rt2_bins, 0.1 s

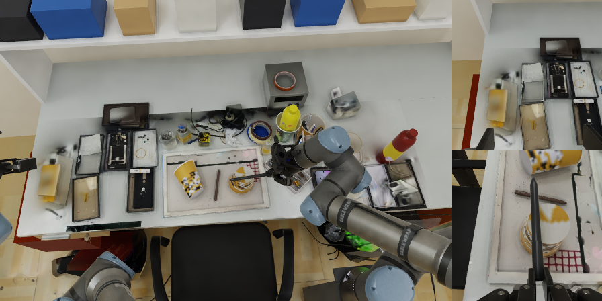R 392 -179 152, 5 47 -88, 100 2 7, 11. L 373 508 440, 50 2 -86, 0 -100 -2, 88. Camera 5 8 1220, 41 -4 -91, -9 -100 0

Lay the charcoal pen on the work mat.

0 125 130 127 129 129 128 255 128 128 128 128 128 128 0
